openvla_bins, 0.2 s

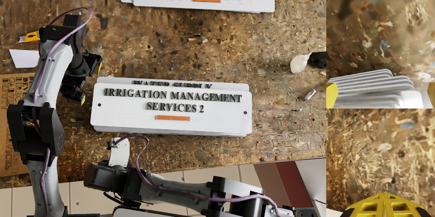R -163 169 1032, -41 -13 90, 90 10 42, 0. L -225 -71 1058, 11 41 90, 35 -87 35, 94. Camera 1060, 0 -27 -96

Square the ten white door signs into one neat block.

128 128 128 128 128 128 1 128 130 136 128 128 128 255
